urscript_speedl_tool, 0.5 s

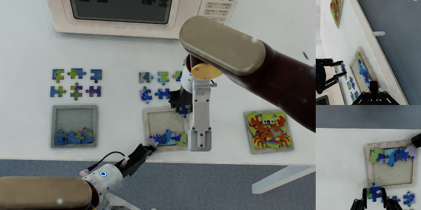R 131 853 324, -1 100 -3, -100 -1 -4, 29. L 52 877 223, 60 58 55, -38 81 -44, 0. Camera 892, 7 93 36, 100 -8 0

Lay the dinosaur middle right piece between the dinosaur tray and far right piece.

speedl(in_tool([-0.087, -0.009, 0.037, 0.02, -0.06, 0.05]), a=5) # right
rq_move(170) # right
speedl(in_tool([0.000, -0.005, 0.000, 0.02, 0.00, 0.00]), a=5) # left
rq_move(255) # left
